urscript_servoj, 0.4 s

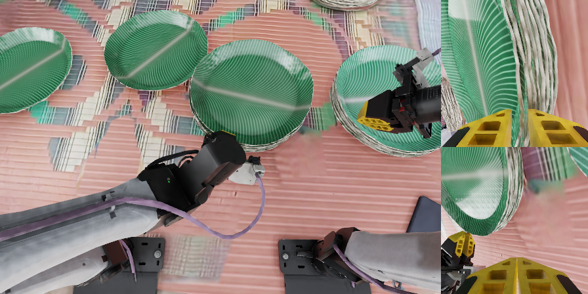R joints -31 93 77 -83 -35 -14, 266 -281 166, 20 56 -81, -28 -76 -59, 0. L joints -55 80 30 6 -24 67, 247 -11 75, 71 -31 -63, -59 22 -78, 12. Camera 57 -7 557, 35 2 -94, 1 -100 -2
servoj([-0.5458, 1.6246, 1.3437, -1.4404, -0.6134, -0.2448]) # right
rq_move(255) # right
servoj([-0.9680, 1.3896, 0.5179, 0.1107, -0.4217, 1.1622]) # left
rq_move(222) # left

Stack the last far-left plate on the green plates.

servoj([-1.0280, 1.2066, 0.4844, -0.0774, -0.4710, 1.1078]) # left
